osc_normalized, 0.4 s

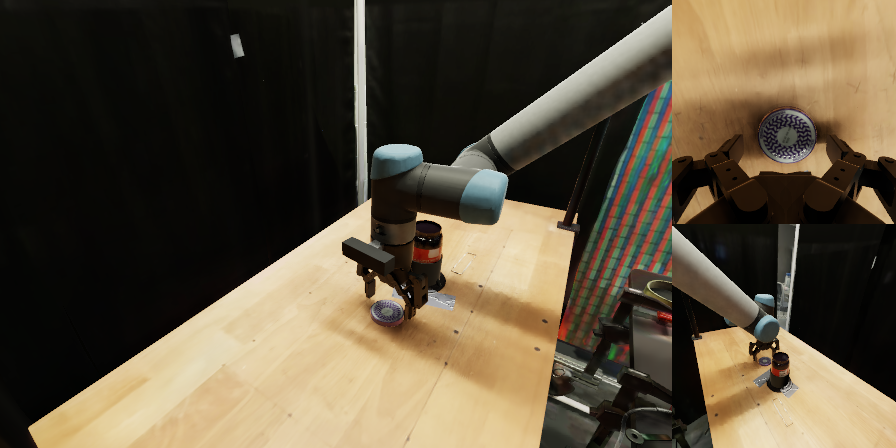R 581 229 27, -1 0 -100, 99 -11 -1, 85. Camera 339 660 464, 58 -67 -47, -77 -64 -3

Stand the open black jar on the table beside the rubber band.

[0.001, 0.002, -0.002, 0.000, 0.000, 0.000, -1.00]
